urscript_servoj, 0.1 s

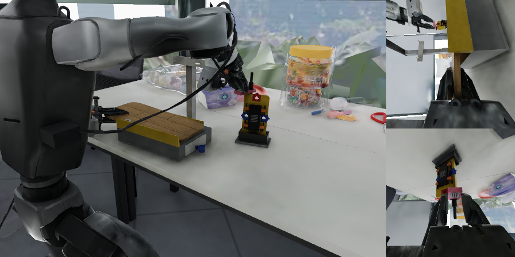R joints -91 -72 73 3 -39 -33 60, 375 -208 150, 56 -16 -81, 25 97 -1, 24. L joints -25 63 -90 -28 45 41 42, 214 59 61, 78 -63 -4, 0 6 -100, 7. Camera -289 -607 359, 71 59 -38, 64 -77 0
servoj([-1.5882, -1.2494, 1.2792, 0.0601, -0.6837, -0.5810, 1.0390]) # right
rq_move(185) # right
servoj([-0.4346, 1.1059, -1.5724, -0.4943, 0.7877, 0.7112, 0.7279]) # left
rq_move(233) # left

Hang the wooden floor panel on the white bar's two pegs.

servoj([-1.5882, -1.2494, 1.2798, 0.0600, -0.6853, -0.5789, 1.0387]) # right
rq_move(253) # right
rq_move(255) # left
